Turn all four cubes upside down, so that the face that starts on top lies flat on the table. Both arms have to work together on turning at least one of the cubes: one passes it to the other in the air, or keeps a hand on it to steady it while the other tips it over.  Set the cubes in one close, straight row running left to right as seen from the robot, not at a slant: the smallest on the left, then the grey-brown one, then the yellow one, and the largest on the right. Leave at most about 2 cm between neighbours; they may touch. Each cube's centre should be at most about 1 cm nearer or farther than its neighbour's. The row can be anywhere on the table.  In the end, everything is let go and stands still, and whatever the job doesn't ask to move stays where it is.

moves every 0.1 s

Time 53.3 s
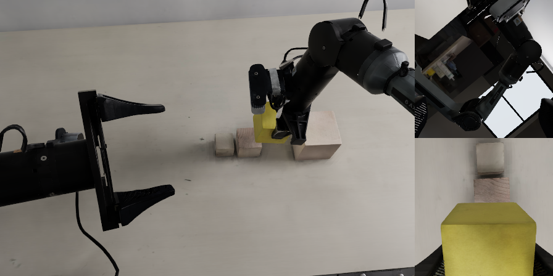C563 R535644333483599498499502600059 L487593296595520526493435576099

R528517512501495487490
R516515505500498493490
R509514501
R506515500
R505521500
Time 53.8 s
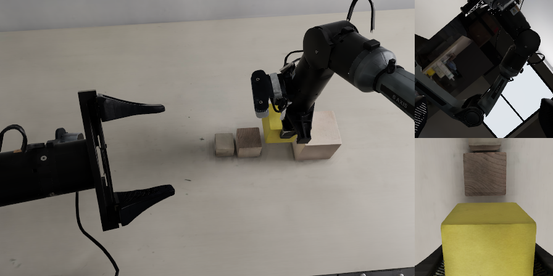C563 R539649335491600497497502600059 L487593296595520526493435576099

R505525500
R505531500
R505535500
R505533499
R505529499
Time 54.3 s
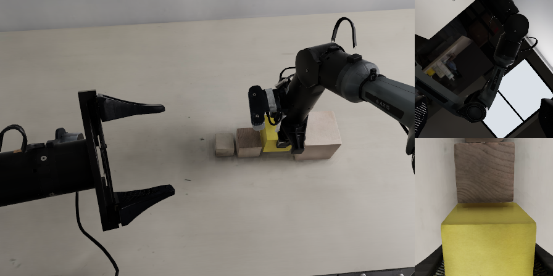C563 R539661335492600497497502600059 L487593296595520526493435576099

R505522499
R504517499
R504512498
R505509497
R504507497
